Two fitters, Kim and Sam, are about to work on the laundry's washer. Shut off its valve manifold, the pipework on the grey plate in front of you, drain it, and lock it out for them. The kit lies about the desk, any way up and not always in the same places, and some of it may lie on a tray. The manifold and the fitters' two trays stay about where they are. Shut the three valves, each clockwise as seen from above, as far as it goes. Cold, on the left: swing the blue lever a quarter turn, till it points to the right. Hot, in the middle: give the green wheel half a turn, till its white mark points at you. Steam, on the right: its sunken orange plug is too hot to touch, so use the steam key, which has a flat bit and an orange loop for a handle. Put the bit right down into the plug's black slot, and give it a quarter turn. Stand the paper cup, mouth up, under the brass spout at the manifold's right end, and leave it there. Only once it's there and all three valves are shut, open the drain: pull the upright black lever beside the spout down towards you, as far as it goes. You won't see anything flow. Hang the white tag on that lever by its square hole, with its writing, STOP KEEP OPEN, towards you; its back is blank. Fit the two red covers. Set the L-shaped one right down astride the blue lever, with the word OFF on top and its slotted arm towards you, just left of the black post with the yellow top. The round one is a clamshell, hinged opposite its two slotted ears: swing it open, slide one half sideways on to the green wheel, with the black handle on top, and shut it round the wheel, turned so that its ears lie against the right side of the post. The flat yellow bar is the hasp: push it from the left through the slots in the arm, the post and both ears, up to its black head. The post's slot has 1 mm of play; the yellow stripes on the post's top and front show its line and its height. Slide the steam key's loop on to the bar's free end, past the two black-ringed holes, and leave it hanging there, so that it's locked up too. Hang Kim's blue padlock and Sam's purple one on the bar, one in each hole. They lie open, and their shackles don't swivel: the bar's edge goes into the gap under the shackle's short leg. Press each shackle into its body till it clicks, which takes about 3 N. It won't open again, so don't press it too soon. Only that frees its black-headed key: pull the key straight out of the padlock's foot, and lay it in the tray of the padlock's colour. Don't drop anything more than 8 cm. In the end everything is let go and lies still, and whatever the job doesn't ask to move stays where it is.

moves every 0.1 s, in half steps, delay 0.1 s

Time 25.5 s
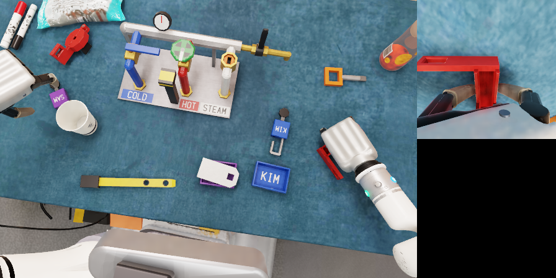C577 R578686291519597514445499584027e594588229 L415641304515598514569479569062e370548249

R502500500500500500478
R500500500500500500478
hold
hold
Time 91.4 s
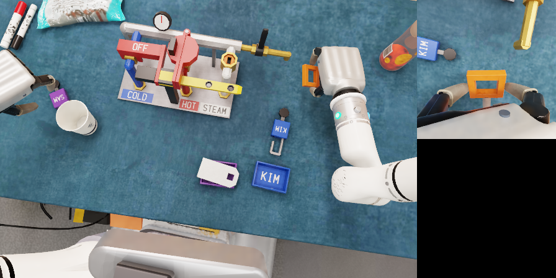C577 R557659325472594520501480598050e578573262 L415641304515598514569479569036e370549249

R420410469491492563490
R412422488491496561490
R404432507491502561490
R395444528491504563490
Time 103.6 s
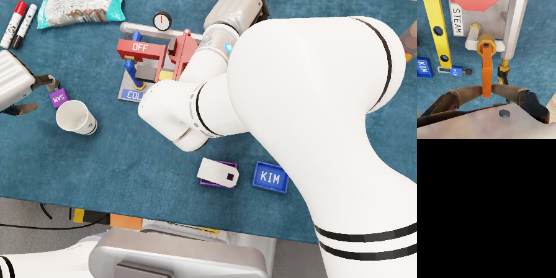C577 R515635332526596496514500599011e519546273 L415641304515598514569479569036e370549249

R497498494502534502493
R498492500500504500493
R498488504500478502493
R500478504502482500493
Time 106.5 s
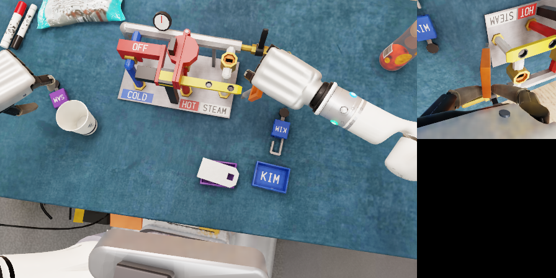C577 R526647316482590539409470529011e581572259 L415641304515598514569479569037e370549249

R482500502
R492502499
hold
hold
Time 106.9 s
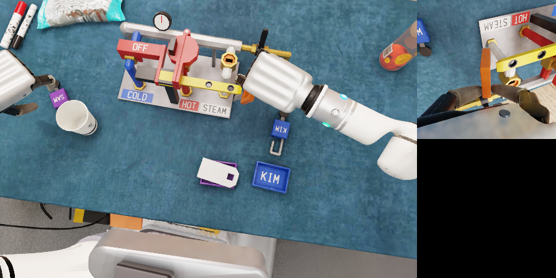C577 R523647316481590540409469527011e580573260 L415641304515598514569479569037e370549249

hold
R490502501500506498493
R480502502498510496493
R476500503496506498493
R477498507
R469500508
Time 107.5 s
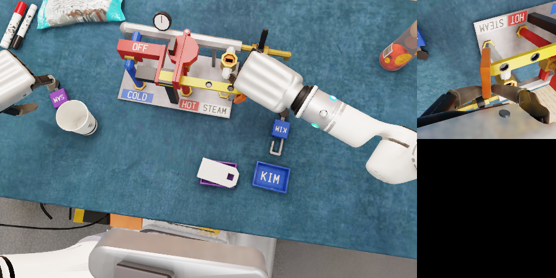C577 R519647316484591540409471531011e580571261 L415641304515598514569479569037e370549249

R458500505
R450500506
R447500508
R449500508
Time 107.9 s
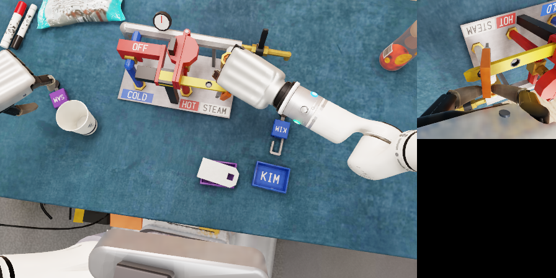C577 R510647318485590540409471531011e577572263 L415641304515598514569479569037e370549249

R458500505
R466500504
R480500502
R484500502
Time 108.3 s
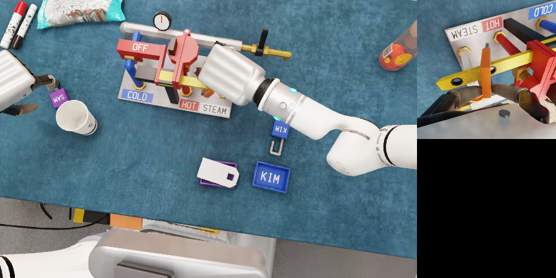C577 R502647319485591540409471531011e574573265 L415641304515598514569479569037e370549249

R484502504
R482500502
R484500502
R484500502
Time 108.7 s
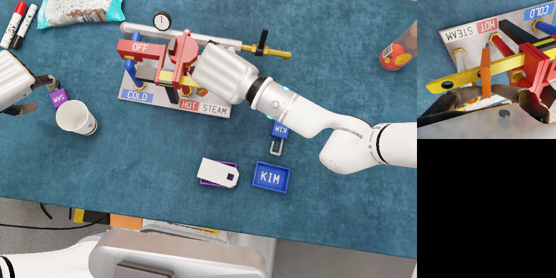C577 R499647320485591540409471531011e572573266 L415641304515598514569479569037e370549249

R484500500
R486500502
R490500501
hold
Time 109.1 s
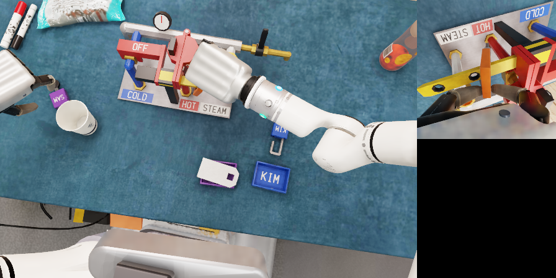C577 R497647320484591539409471531011e571573267 L415641304515598514569479569037e370549249

hold
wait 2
R500500500500500500515
R500500500500500500515
R500500500500500500508
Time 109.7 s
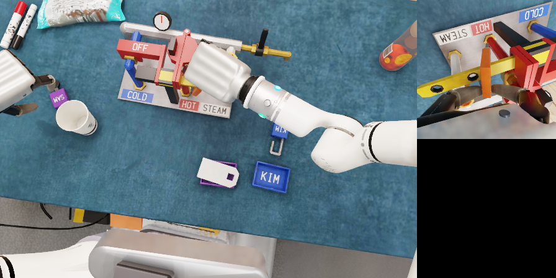C577 R496647320484591539409471531013e571574267 L415641304515598514569479569037e370549249

hold
hold
hold
hold
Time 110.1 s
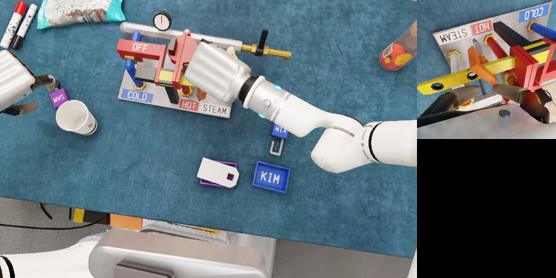C577 R496647320484591539409471531016e571574267 L415641304515598514569479569037e370549249

hold
hold
hold
hold
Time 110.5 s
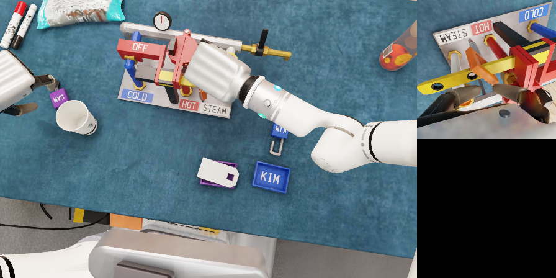C577 R496647320484591539409471531016e571573267 L415641304515598514569479569037e370549249

hold
R514486496498500500540
R526470495498498500540
R505476495496494498540
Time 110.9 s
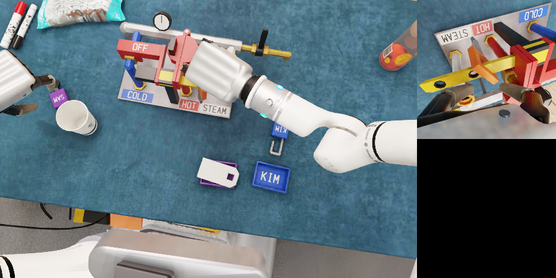C577 R498645320484591538409471531043e571572267 L415641304515598514569479569037e370549249

R477488495492490497535
R465494492492488497522
R467494496492490497509
R471500495492490497500
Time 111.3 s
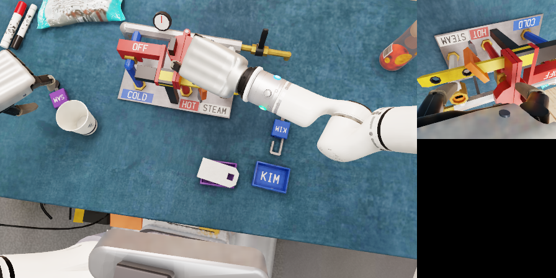C577 R493642318482593532407473527081e569566269 L415641304515598514569479569037e370549249

R473502497494490497500
R478512499498496496500
R478516501
R474510503
